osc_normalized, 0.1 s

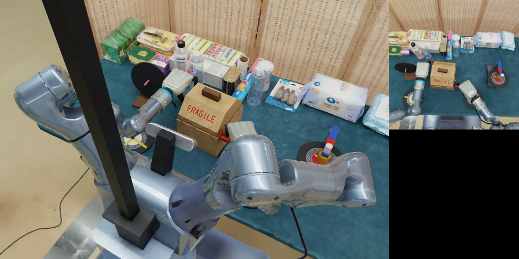R 336 -65 108, 0 50 -87, 76 56 32, 61, tips -22 87 128, -36 135 142, -40 79 98, -55 78 85, -68 79 71. L 494 166 106, 45 -25 -86, 88 -7 48, 60, tips -4 88 130, 12 134 149, 17 79 86, 33 80 75, 51 81 70. Camera -310 -278 963, 58 31 -76, 47 -88 0

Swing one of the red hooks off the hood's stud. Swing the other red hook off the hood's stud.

[-0.009, 0.002, -0.005, 0.000, 0.000, 0.000, -0.10, 0.000, 0.000, 0.000, 0.000, 0.000, 0.000, 0.000, 0.000, 0.000, 0.000, 0.000, 0.000, 0.000, 0.000, 0.000, 0.005, 0.000, -0.005, 0.000, 0.000, 0.000, -0.10, 0.000, 0.000, 0.000, 0.000, 0.000, 0.000, 0.000, 0.000, 0.000, 0.000, 0.000, 0.000, 0.000, 0.000, 0.000]
